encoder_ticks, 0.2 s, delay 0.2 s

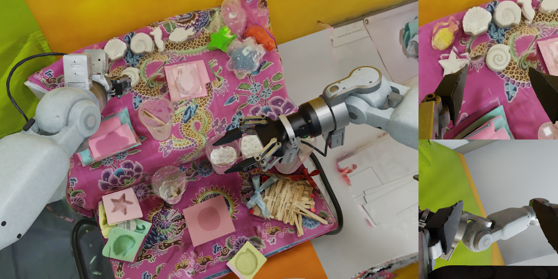R joints -12 28 -42 93 -110 1 57, 403 -53 313, 0 99 -17, -94 6 34, 70. L joints -13 -51 57 -81 -94 30 -24, 707 101 237, 65 -27 -71, -39 -92 -1, 61. Camera 136 75 1062, 38 -14 -91, -35 -94 0
1907,2365,1574,3110,799,2064,2694,70,1896,1463,2701,1126,980,2391,1774,61

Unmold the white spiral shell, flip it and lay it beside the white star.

done
